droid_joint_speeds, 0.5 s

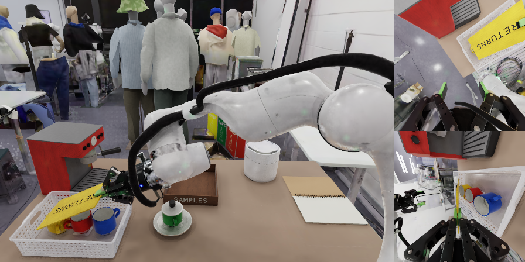R joints 11 30 55 -108 99 167 -42, 362 258 150, 0 91 -41, -1 -41 -91, 4. L joints -4 -47 21 -142 12 103 40, 322 535 252, 7 -4 -100, -50 -86 0, 82. Camera -240 -25 624, 92 0 -40, 1 -100 1

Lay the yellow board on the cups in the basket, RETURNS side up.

[0.01, 0.02, -0.01, 0.00, 0.04, 0.00, -0.06, 1.00, 0.00, 0.00, 0.00, 0.00, 0.00, 0.00, 0.00, 0.01]
